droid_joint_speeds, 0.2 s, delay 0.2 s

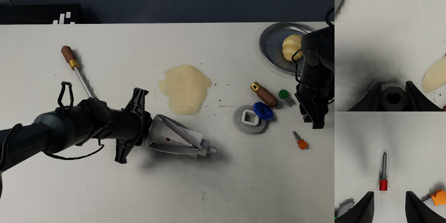R joints 14 126 -89 -14 66 108, 399 -320 44, -9 -25 -96, -99 14 5, 32. L joints -18 112 -58 -59 17 -37, 368 66 32, 35 -42 -84, 81 -31 50, 26. Camera 66 22 640, 49 -1 -87, -1 -100 0

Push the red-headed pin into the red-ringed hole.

[-0.01, 0.01, 0.01, 0.01, -0.01, -0.03, 0.67, 0.00, 0.00, 0.00, 0.00, 0.00, 0.00, 1.00]
